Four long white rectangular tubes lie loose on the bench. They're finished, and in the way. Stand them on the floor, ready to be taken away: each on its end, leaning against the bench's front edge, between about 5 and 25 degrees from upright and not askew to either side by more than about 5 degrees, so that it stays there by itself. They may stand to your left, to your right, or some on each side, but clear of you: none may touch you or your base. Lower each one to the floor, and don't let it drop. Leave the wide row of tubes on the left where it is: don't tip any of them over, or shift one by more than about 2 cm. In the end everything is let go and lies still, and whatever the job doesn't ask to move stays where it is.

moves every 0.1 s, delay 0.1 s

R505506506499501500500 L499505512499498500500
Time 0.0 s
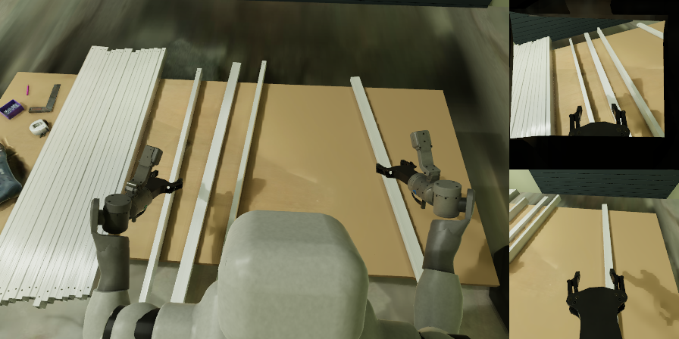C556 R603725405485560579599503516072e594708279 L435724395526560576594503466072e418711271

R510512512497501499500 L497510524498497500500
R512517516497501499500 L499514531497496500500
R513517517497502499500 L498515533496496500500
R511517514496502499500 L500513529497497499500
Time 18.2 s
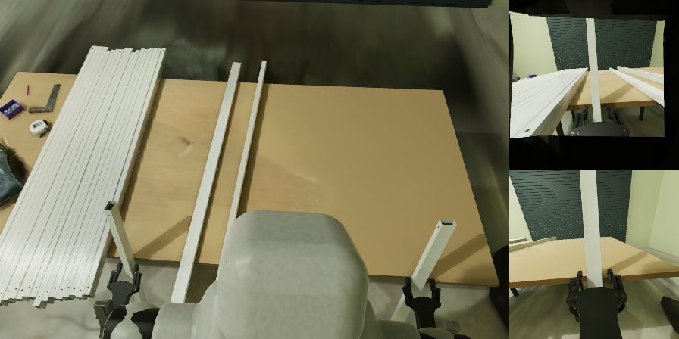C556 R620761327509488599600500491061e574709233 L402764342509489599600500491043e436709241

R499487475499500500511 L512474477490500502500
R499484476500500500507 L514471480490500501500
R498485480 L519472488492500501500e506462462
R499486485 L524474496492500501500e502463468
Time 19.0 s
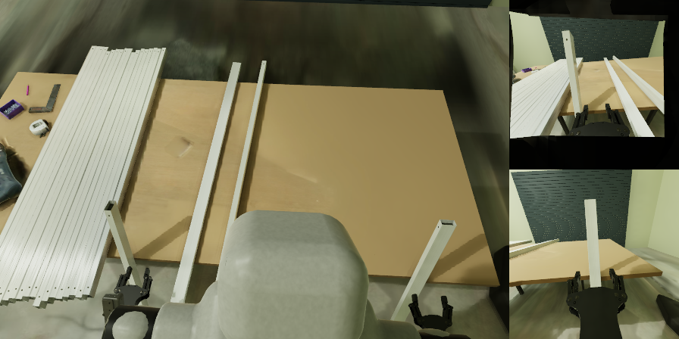C556 R618751313508489599600500492071e569700219 L417746332509512599600500491043e444686214

L532487517
L530489522
L527489524e492502503
L524490527499500500500e483503504
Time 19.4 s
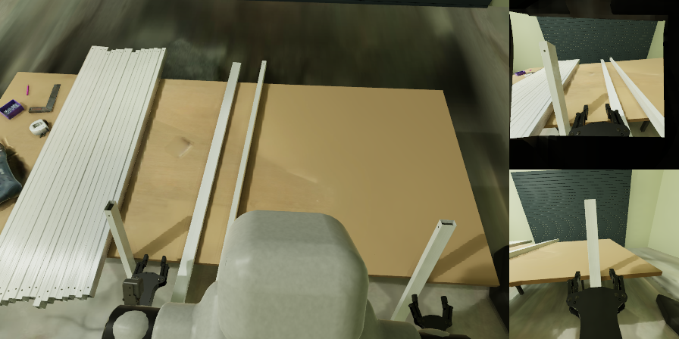C556 R618751313508489599600500492071e569700219 L429740340509512599600500491043e443684212

L526494528496501500500
L524492530496501500500
L521493532496501500500e485515514
L519494534496501500500e481518518
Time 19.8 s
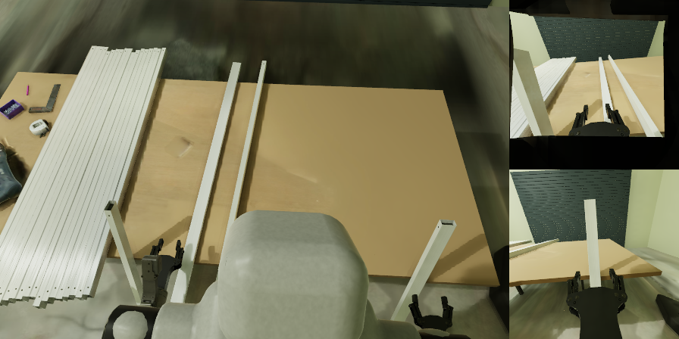C556 R618751313508489599600500492071e569700218 L439739351509519598600500491043e439687216

L521495534496502501500
L518495535495501501500
L515496537495501500500
L514495537496501500500
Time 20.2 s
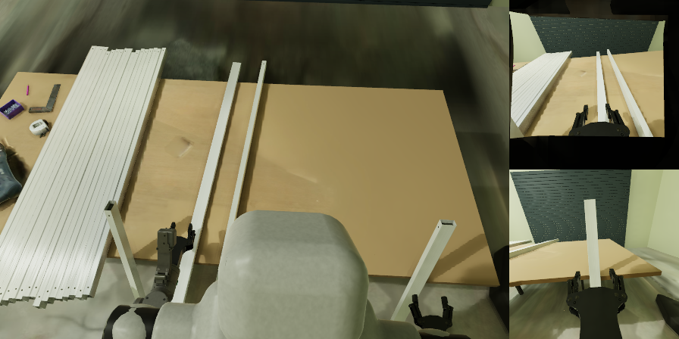C556 R618751313508489599600500492071e569700218 L446739364510528595599501490043e435696224

L513496537496501501500e493527535
L512498538495501501500e494527538
L511498538495501500500
L510498538495500500529
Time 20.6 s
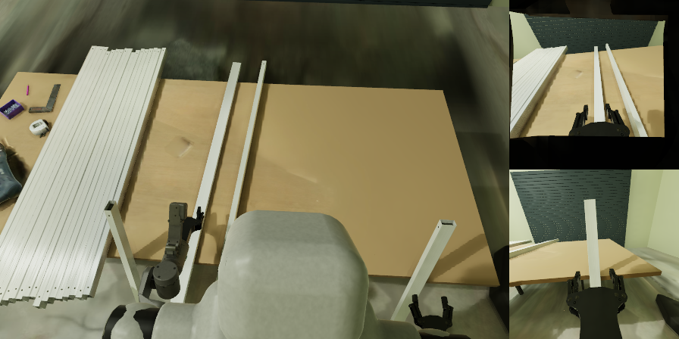C556 R618751313508489599600500492071e569700218 L451739378510537592599501489043e434706238

L509500538494500501529
L509500538495501501518
L509499539495501500500
L507501539494501500500
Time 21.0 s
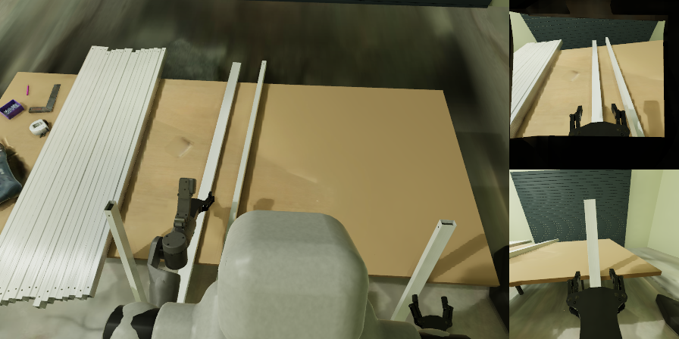C556 R618751313508489599600500492071e569700218 L455741392510545588599501488071e435714255

L507500539495500500500
L507502538495500501500
L508503538494501500500
L506503539494501500500
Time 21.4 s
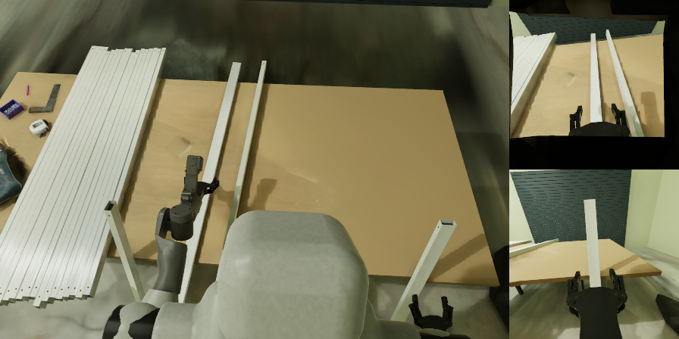C556 R618751313508489599600500492071e569700218 L458743406510554584599501487071e438718274

L506503539494501500500
L507504538494501501500
L506504538494500501500
L506506537494500500500
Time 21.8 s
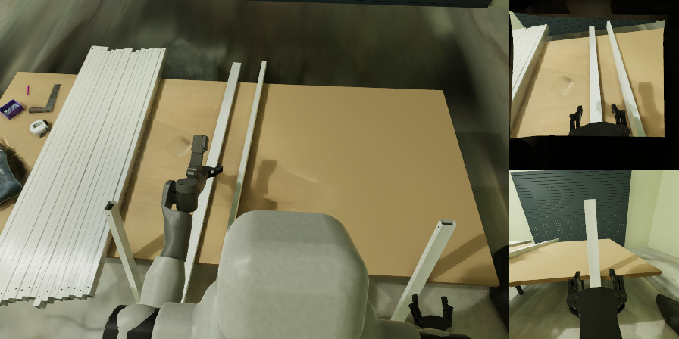C556 R618751313508489599600500492071e569700218 L460745421510562578599501486071e440716292

L506507537494501500500
L505507534494501500500
L504503523496500500500
L503504517497500500500
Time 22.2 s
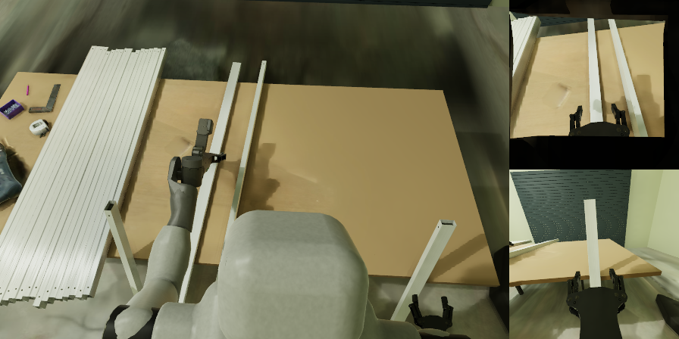C556 R618751313508489599600500492071e569700218 L462748434511568573599500485071e443710308

L503507516497500500500e499487520
L503506516497500500500e498487520
L500504514
L500503511499501501500
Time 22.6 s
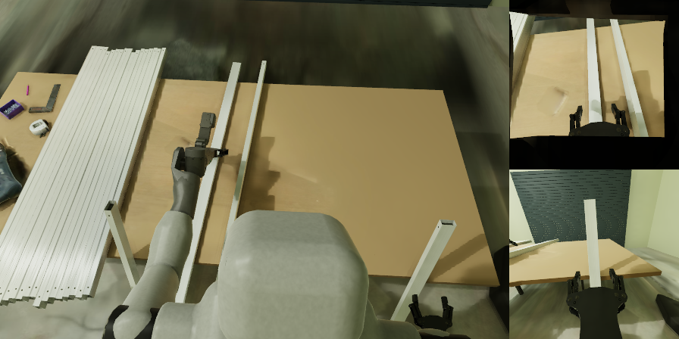C556 R618751313508489599600500492071e569700218 L463751440511571570599500485071e443705316

L501503509
L500502508499500500500
L500502507
L502502507499500500500
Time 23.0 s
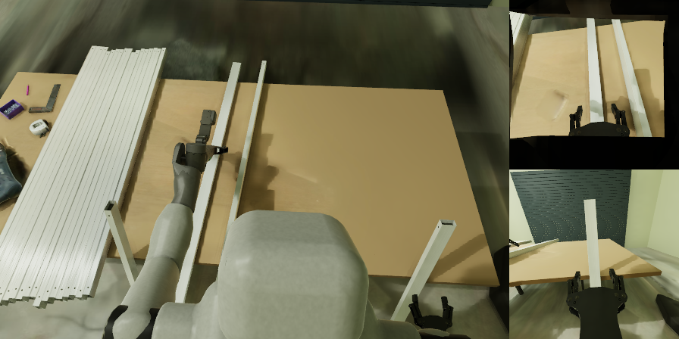C556 R618751313508489599600500492071e569700218 L463753443511572569599500485071e444702320

L503502507
L502500505499500500500
L502500502
L502499501
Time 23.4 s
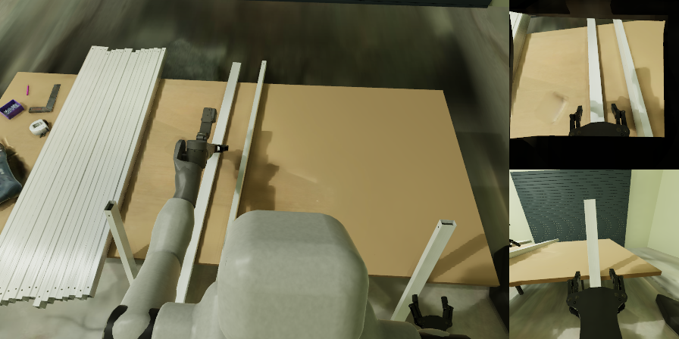C556 R618751313508489599600500492071e569700218 L463754445510573568599500485071e445701322

L502500501
L502499501
L502499500
hold
